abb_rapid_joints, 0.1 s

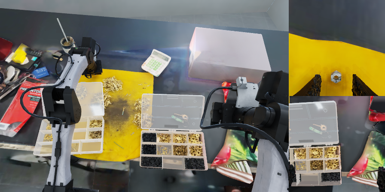R joints -14 77 99 -85 -5 -12, 272 -281 311, 45 -1 -89, -2 -100 0, 94. L joints 2 153 141 -58 -4 -13, 589 265 23, 33 8 -94, 27 -96 1, 38. Camera 42 -37 800, 49 2 -87, 9 -100 2
T_ROB_R: MoveAbsJ [-14.4,77.1,98.6,-84.9,-5.5,-11.9], vmax, fine, tool0;
T_ROB_R: g_MoveTo 94.0;
T_ROB_L: MoveAbsJ [1.7,153.0,141.0,-58.2,-3.9,-13.1], vmax, fine, tool0;
T_ROB_L: g_MoveTo 37.8;

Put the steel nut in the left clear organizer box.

T_ROB_L: MoveAbsJ [1.8,153.8,140.3,-57.4,-3.9,-13.1], vmax, fine, tool0;
T_ROB_L: g_MoveTo 37.5;
